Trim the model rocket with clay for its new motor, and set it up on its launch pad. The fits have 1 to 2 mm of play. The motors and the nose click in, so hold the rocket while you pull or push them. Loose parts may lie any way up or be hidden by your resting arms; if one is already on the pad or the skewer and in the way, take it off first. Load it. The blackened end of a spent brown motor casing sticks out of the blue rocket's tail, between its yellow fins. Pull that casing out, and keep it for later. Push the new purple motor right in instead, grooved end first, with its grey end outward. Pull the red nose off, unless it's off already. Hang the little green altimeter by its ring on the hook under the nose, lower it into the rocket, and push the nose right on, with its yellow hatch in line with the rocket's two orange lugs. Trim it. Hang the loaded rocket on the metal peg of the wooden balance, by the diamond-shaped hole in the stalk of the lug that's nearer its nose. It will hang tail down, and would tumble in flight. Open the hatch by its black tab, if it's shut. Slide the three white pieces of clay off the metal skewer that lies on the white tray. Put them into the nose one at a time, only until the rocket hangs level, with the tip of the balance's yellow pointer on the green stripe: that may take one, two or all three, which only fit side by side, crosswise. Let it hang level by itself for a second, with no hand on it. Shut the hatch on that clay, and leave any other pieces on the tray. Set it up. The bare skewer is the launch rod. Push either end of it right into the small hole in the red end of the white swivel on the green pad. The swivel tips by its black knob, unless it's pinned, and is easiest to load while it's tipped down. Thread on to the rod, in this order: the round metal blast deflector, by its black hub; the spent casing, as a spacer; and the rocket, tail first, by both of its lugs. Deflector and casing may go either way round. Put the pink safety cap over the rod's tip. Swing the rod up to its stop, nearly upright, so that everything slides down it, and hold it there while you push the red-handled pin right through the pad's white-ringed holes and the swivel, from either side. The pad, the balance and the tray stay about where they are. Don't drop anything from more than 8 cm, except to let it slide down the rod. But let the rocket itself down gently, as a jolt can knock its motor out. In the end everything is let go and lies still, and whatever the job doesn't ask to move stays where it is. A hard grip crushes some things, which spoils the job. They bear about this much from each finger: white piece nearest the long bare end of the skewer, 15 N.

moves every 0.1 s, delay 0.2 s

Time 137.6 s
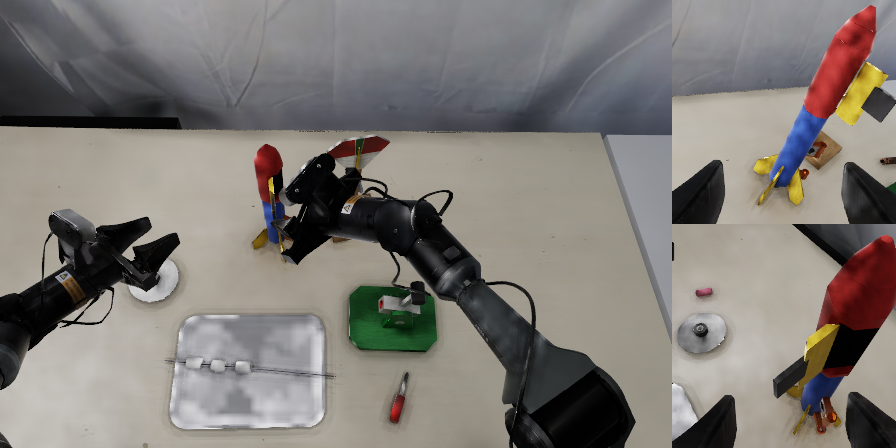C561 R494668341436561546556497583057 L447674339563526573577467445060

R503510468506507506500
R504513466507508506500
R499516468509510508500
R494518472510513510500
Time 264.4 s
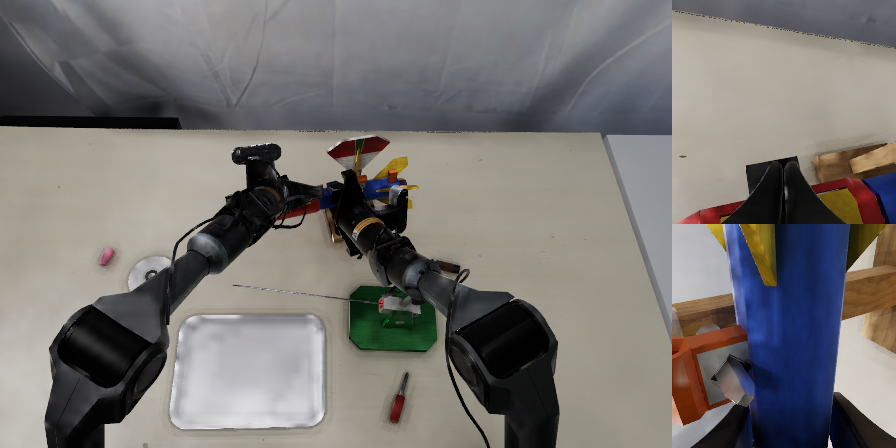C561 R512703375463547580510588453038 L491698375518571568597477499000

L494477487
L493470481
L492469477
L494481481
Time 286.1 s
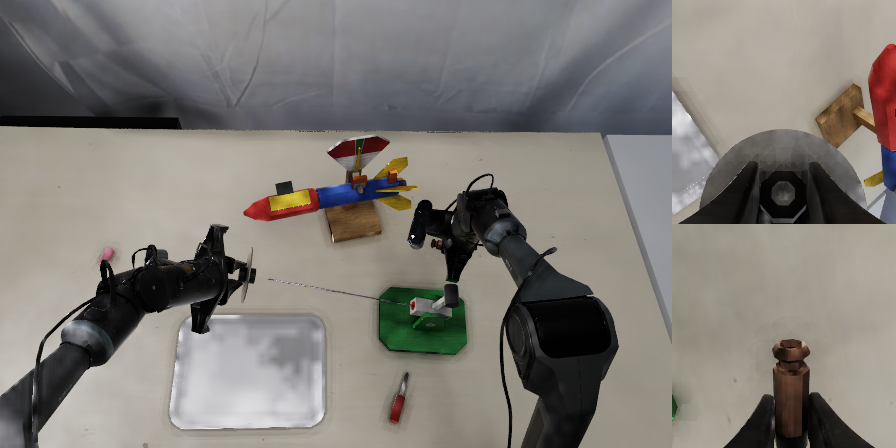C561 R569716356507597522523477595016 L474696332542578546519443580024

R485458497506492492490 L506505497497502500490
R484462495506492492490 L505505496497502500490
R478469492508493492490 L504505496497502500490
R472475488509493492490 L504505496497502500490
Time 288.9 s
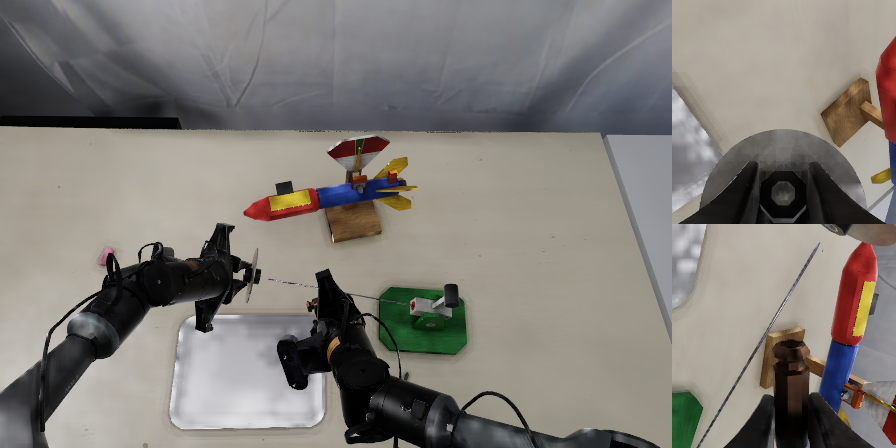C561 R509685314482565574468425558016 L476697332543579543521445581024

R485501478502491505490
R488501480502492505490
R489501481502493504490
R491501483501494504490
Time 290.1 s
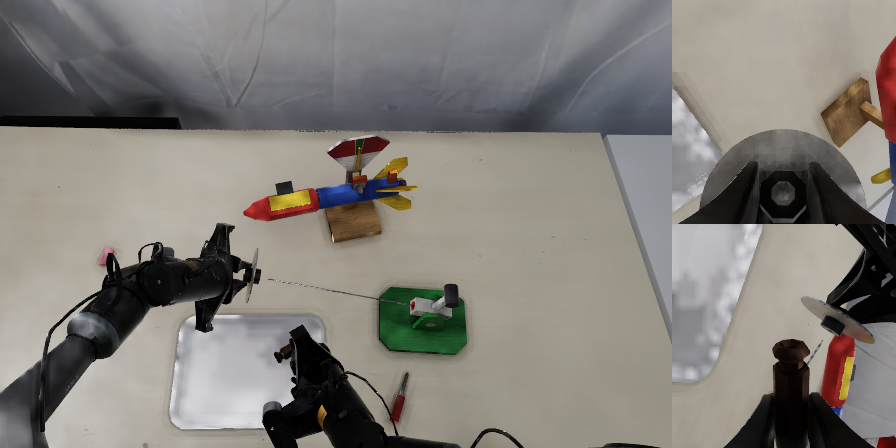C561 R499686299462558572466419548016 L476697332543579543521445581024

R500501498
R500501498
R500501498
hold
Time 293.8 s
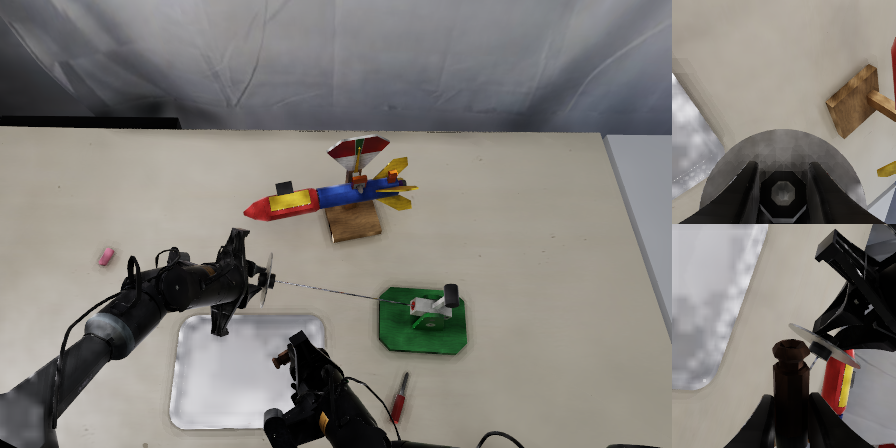C561 R498686297459558570466419548016 L482699330545579542521445581024

L500498502
hold
hold
hold
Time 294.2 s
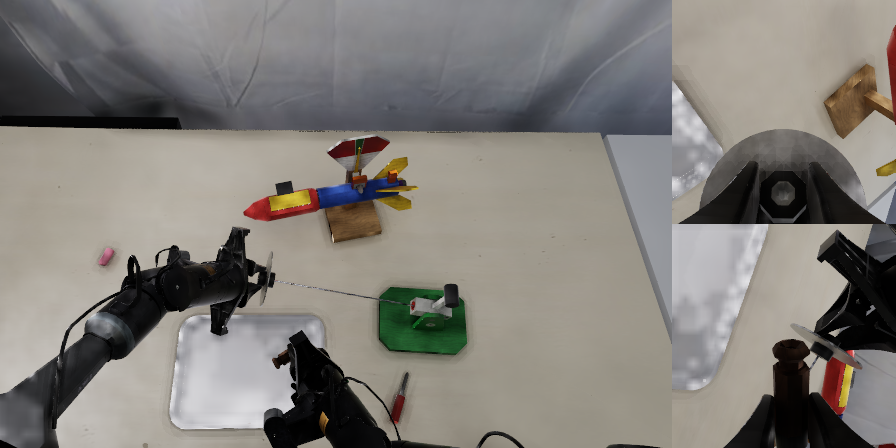C561 R498686297459558570466419548016 L482698331544579542522445581024

hold
L504501499
L509501499
L513502498499499499490
L515502498
L516503498
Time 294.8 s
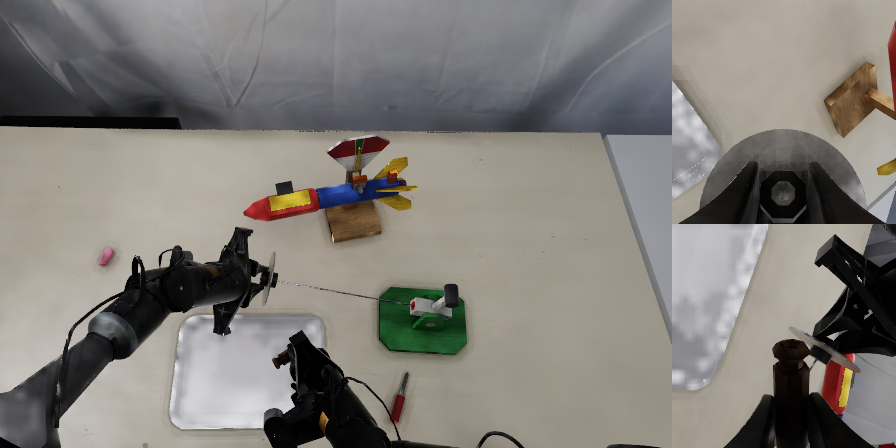C561 R498686297459558570466419548016 L484699331544579542522445581024

L515503498
L513502498
L508501499
L507501500
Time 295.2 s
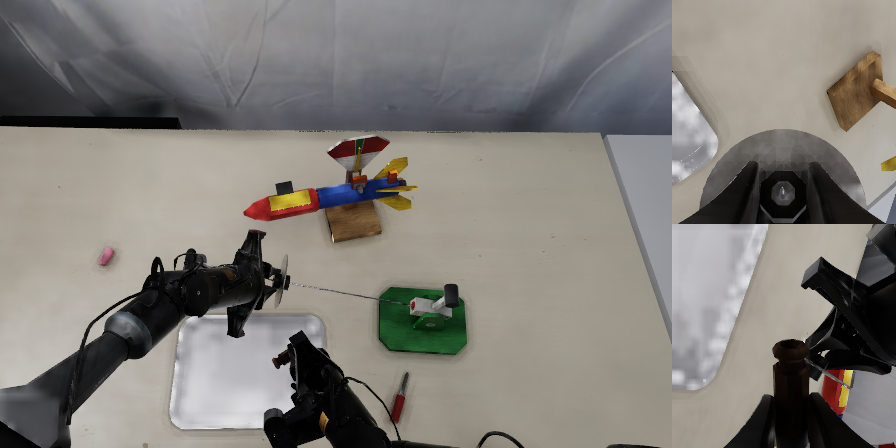C561 R498686297459558570466419548016 L489700330544579542521446581024

L508501500
L509501499
L509501499
L508501499
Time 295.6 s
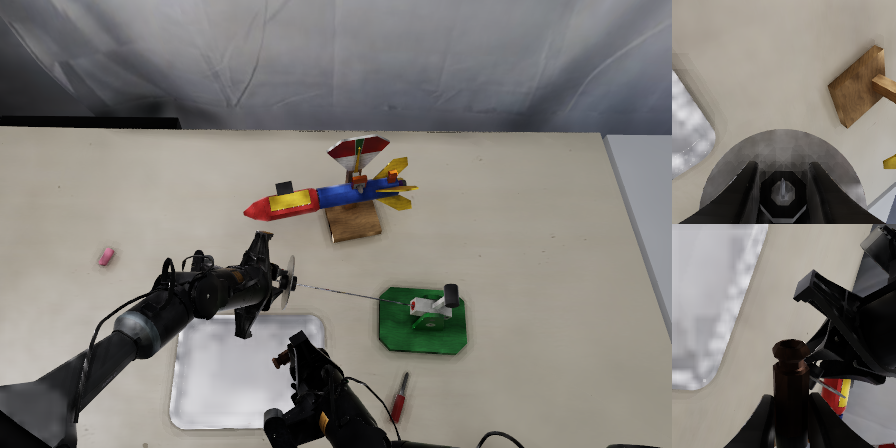C561 R498686297459558570466419548016 L491700330544579542521446581024

L505500500
L503499500
hold
hold
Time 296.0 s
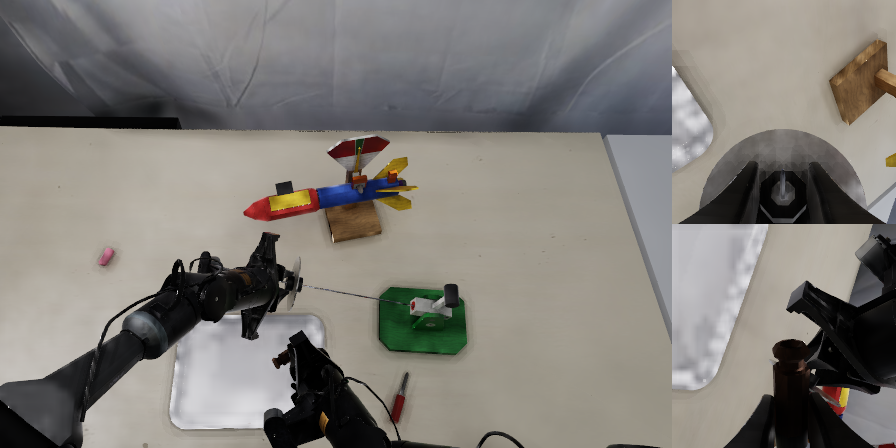C561 R498686297459558570466419548016 L493700330544579542520446582024

hold
hold
L500500500501500500514
L500500500501500500512
L500500500500500500509
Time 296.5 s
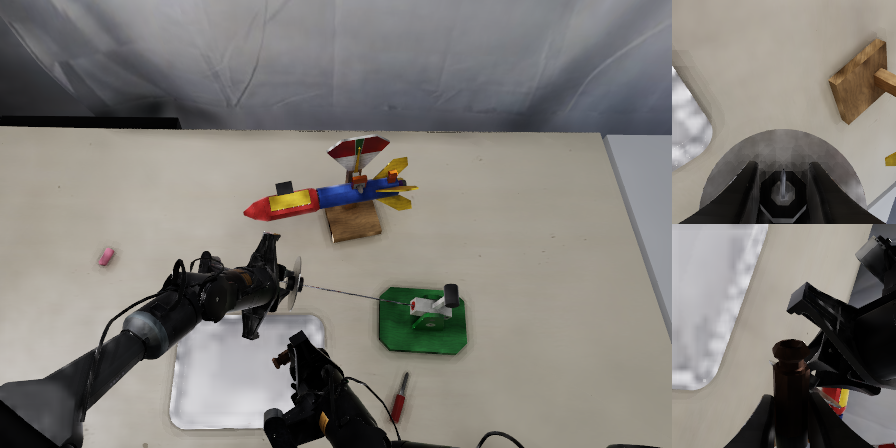C561 R498686297459558570466419548016 L493700330544579542520445581025

hold
L499501498
L499501498
L493491493
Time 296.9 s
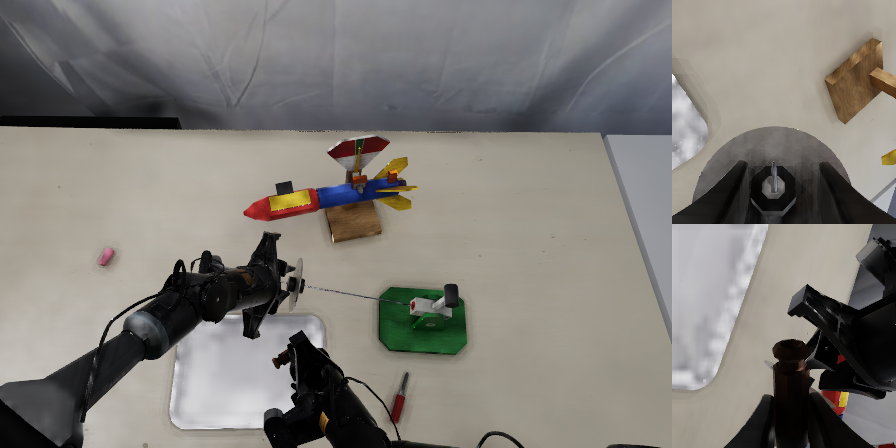C561 R498686297459558570466419548016 L493700330544579543520445581034

L487480487
L479475479500499498500
L473475474501497496500
L473481474501497496500
R496494508497504501490 L473488471502495493500
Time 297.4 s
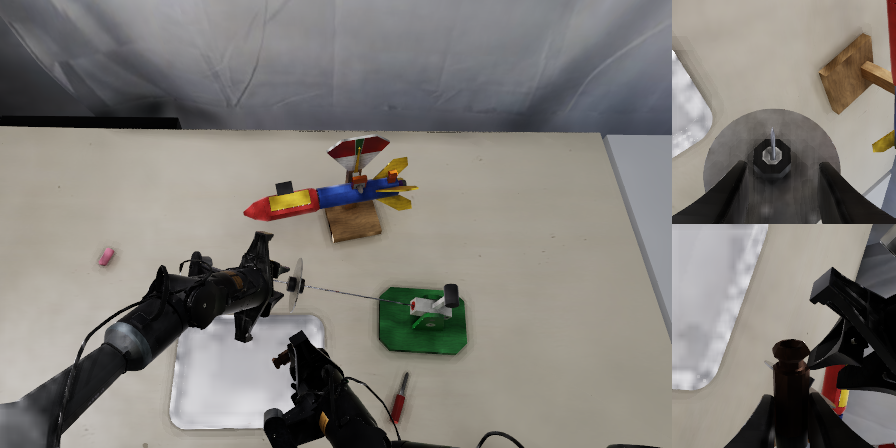C561 R498686297459558570466419548016 L489692325546577545519443580034

R492487516493507503490 L472492469503493490500
R488482522490510504490 L470494468504492488500
R486483525489510504490 L469492470505491487500
R486485526488510504490 L469490471506490487500
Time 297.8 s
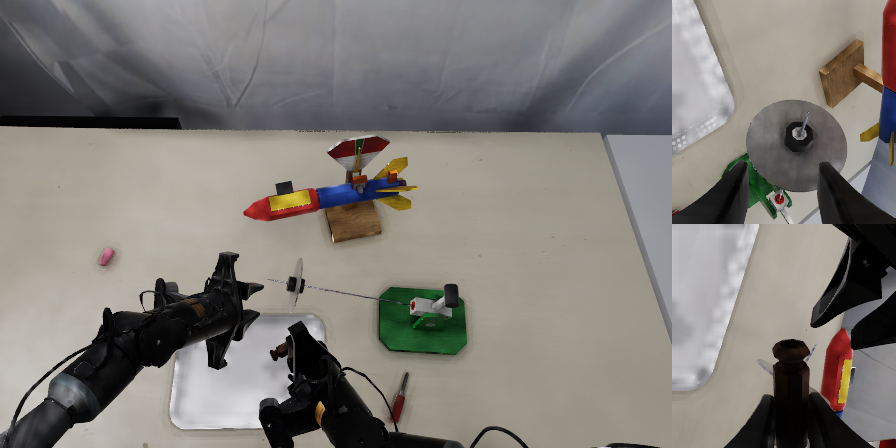C561 R496682301462561570472420554016 L480688315550571550508439579034

R486485526488511503490 L470491471506490487500
R486485527488511503490 L470491471506490487500
R487486528488512503490 L469492471506491487500
R487487529488512503490 L470493469505491487500
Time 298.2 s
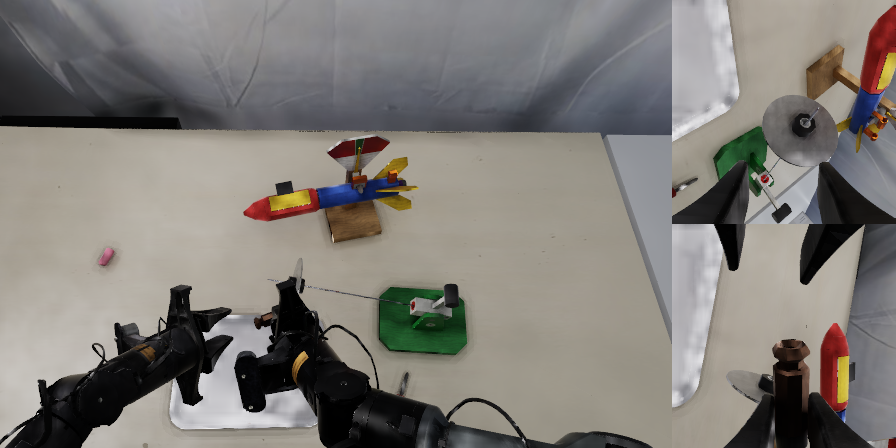C561 R491676310467567566483427566016 L470685305553559561490433574034

R485488532487513503490 L483498477503496492500
R483489534486513503490 L495501487500499496500
R488493526489510502490 L501502494
R487505522488510502490 L501502497
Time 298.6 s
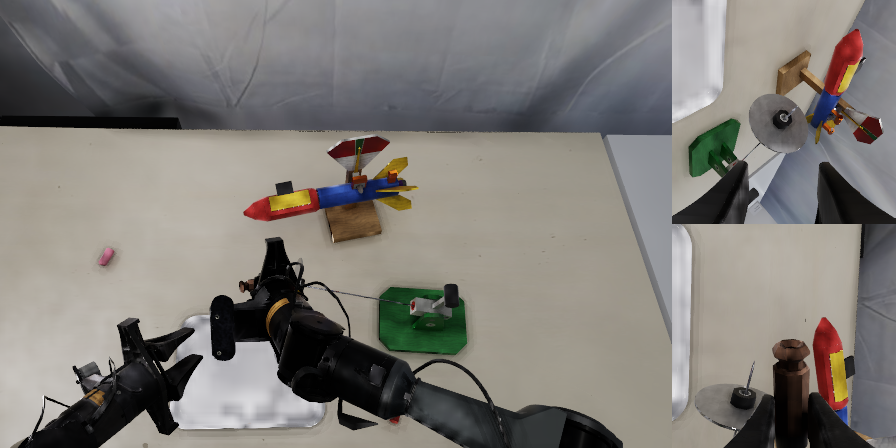C561 R485671320473574561497436577016 L462682298553549569477430568034

R484515521487511502490 L501502497
R483529518488510501490 L501502497
R485538512489509500490 L501502498
R487539508490508500490 L500502499
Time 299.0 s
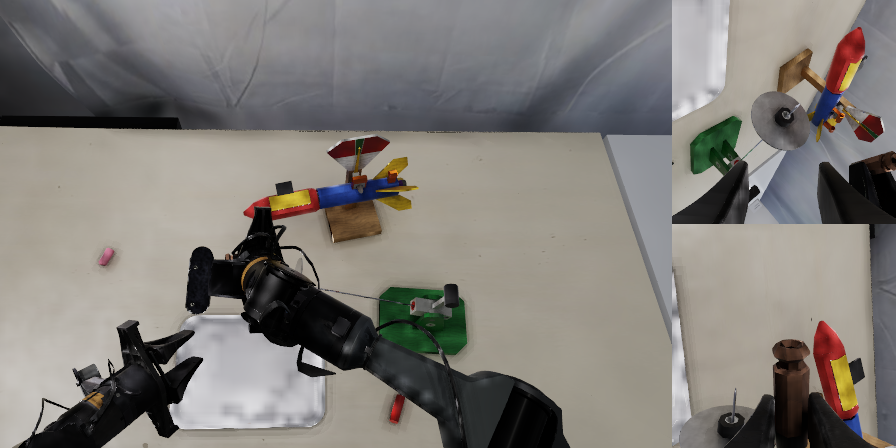C561 R480674328478581554507446584016 L463682297553549569476431568034

R489534506492508500490
R492528505494507501490
R494523504495505501490
R494518503496504501490
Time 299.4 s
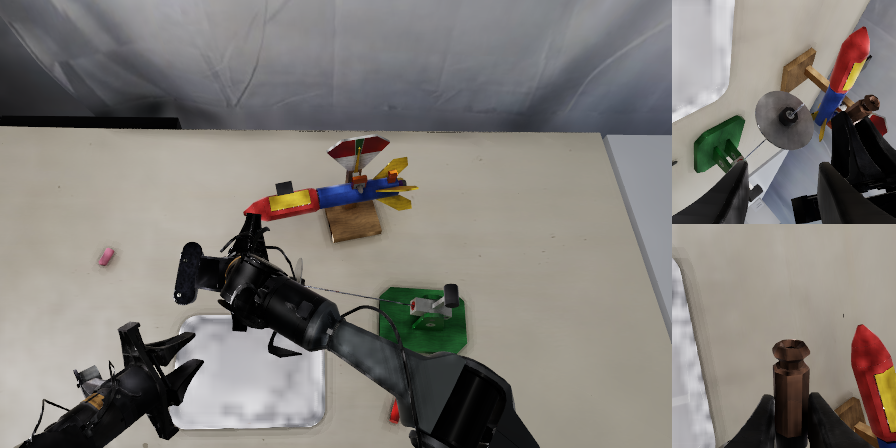C561 R476687329484586549513453587016 L463682297554550568477431569034

R494514503497503502490
R495510503498503502490
R498507503498502502490
R501505502
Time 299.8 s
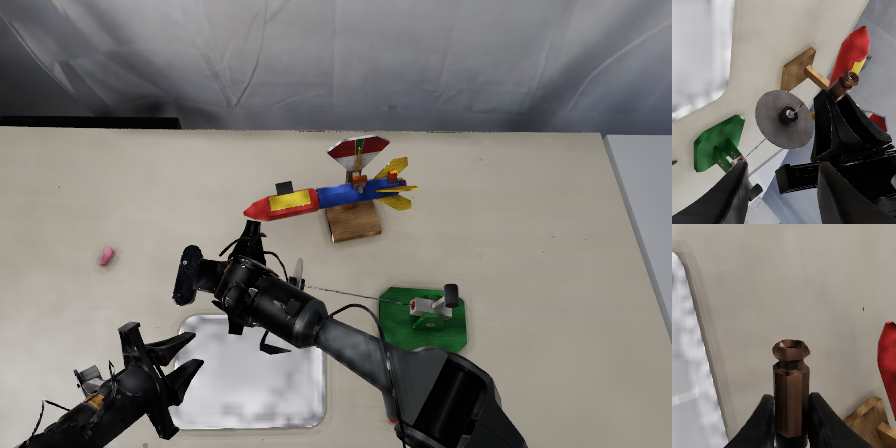C561 R476693329487588546516456588016 L463682297554550568477431569034

R503505502
R505506502
R505503502
R502500502
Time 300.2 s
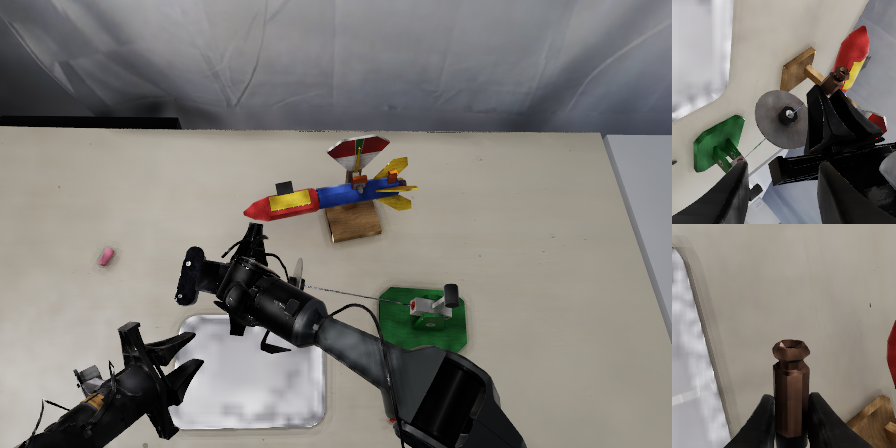C561 R477695329487588545516457589016 L463682297554549568477431569034

R500498502
R499497502
R499498501
R499498501
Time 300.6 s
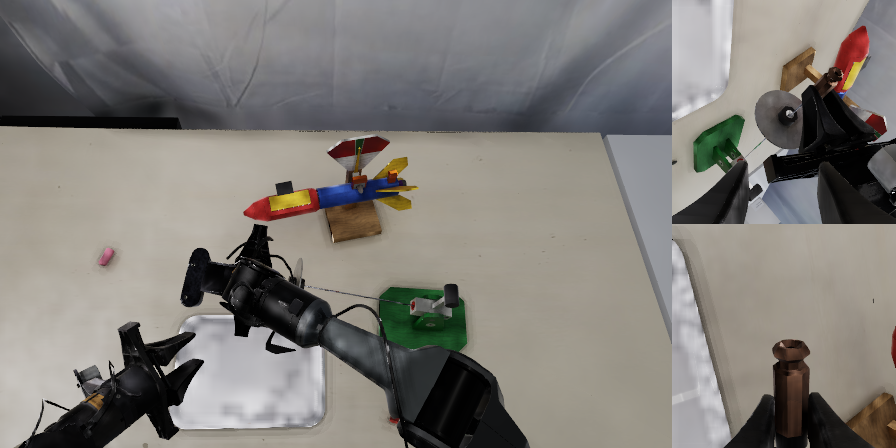C561 R478696329487588545516457589016 L463682297554549568477431569034

R499498501
hold
hold
hold
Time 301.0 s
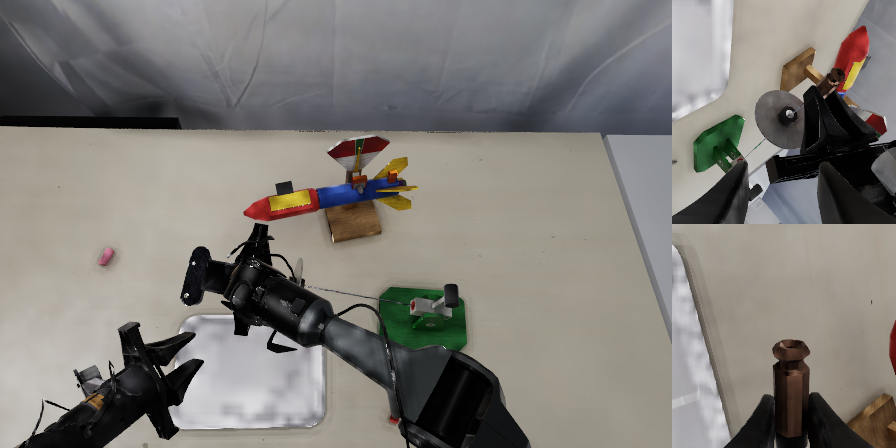C561 R478695330486588545517457589016 L463682297554549568477431569034

hold
R500501500
R501503500499500500490
R501503500
R502503500
R504504499
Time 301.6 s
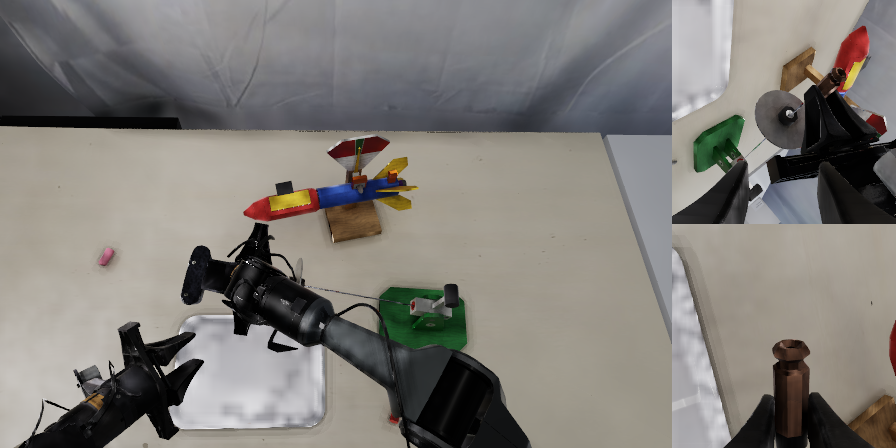C561 R478695330485588545518458589016 L463682297554549568477431569034

R506504499
R505503499
R502502500
hold
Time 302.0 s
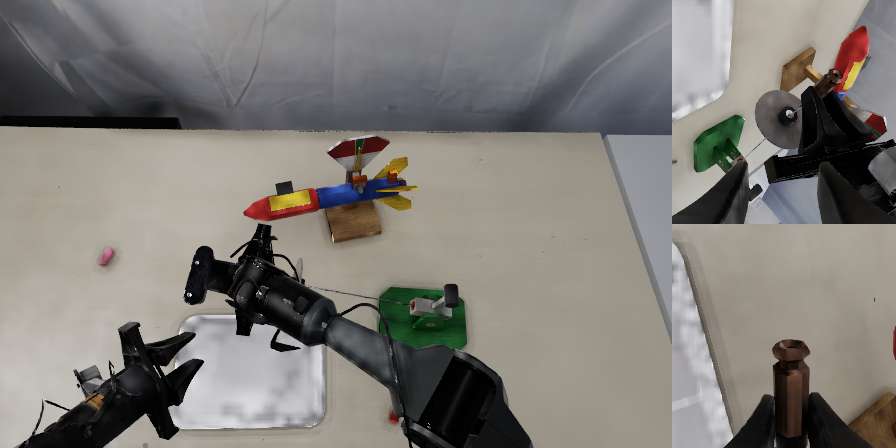C561 R479696330486589544518458589016 L463682297554549568477431569034

hold
R503502500
R505503499
R506503499
R506502500
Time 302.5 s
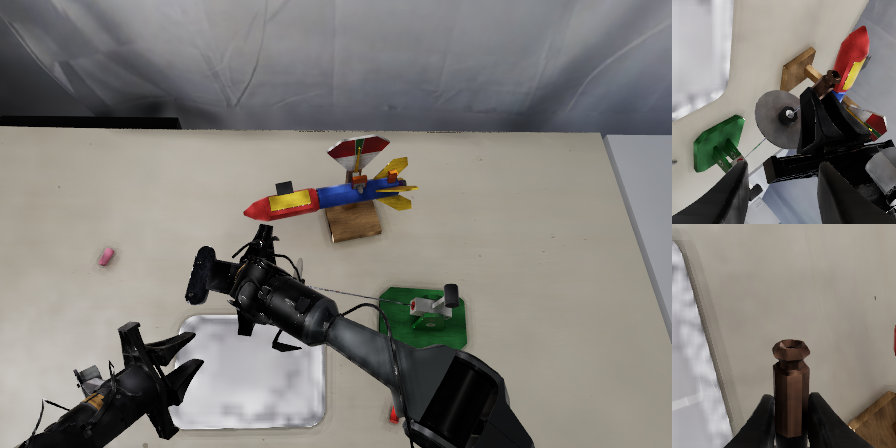C561 R480697330486589544518459589016 L463682297554549568477431569034

R507501500
R507501500
R505501500
R502500500
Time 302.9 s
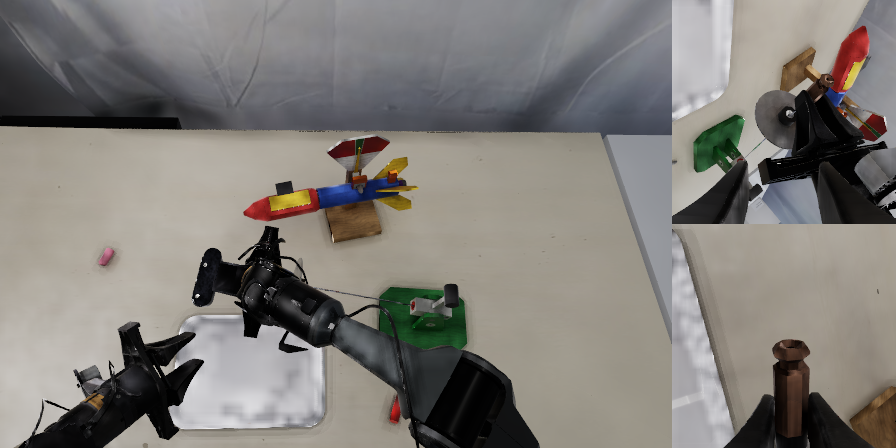C561 R482697329486589544518459589016 L463682297554549568477431569034

hold
hold
hold
R506501500
R511502499
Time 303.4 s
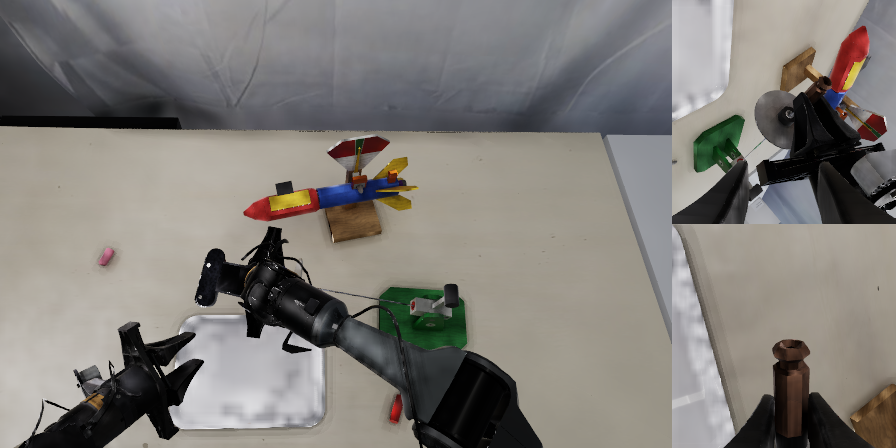C561 R482697329486589544518459589016 L463682297554549568477431569034

R516503499
R518504500
R520504500
R521504500
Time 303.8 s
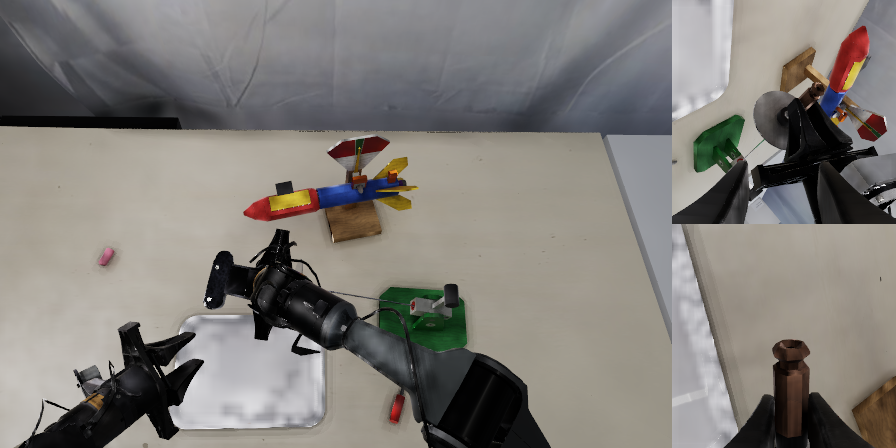C561 R487698328486589544518459589016 L463682297554549568477431569034

R520504500
R518503500
R516502500
R510501501
